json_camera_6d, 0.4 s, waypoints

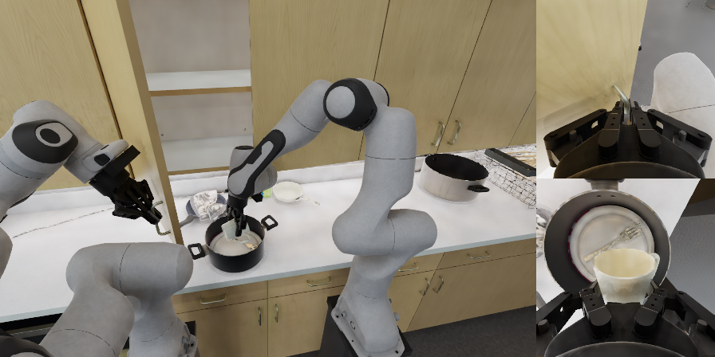R -131 192 1068, -15 91 39, 50 41 -76, 70. L -286 93 684, 60 71 37, -9 52 -85, 8. Camera 889, 0 -85 -53
{"right": {"position": [-0.131, 0.192, 1.068], "rotation": [0.855, -0.077, 0.513, 0.496, 0.415, -0.763], "gripper": 0.070}, "left": {"position": [-0.286, 0.093, 0.684], "rotation": [0.798, -0.473, -0.373, -0.087, 0.521, -0.849], "gripper": 0.008}}

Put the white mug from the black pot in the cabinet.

{"right": {"position": [-0.199, 0.146, 1.054], "rotation": [0.673, -0.347, 0.652, 0.715, 0.531, -0.455], "gripper": 0.030}, "left": {"position": [-0.287, 0.090, 0.686], "rotation": [0.794, -0.474, -0.381, -0.084, 0.534, -0.841], "gripper": 0.000}}
